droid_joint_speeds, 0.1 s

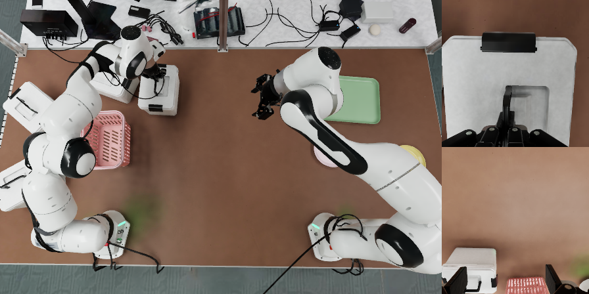R joints 11 0 21 -103 22 115 115, 481 -122 425, -1 40 -91, -100 -2 1, 89. L joints -5 40 -19 -77 13 115 -23, 697 312 179, 0 -1 -100, -2 -100 1, 8. Camera 142 -3 1302, 19 0 -98, 1 -100 0

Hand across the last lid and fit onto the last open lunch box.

[0.00, 0.00, 0.00, 0.00, 0.00, 0.00, 0.00, 0.00, 0.01, -0.01, 0.00, -0.01, 0.00, 0.01, 0.02, 0.95]
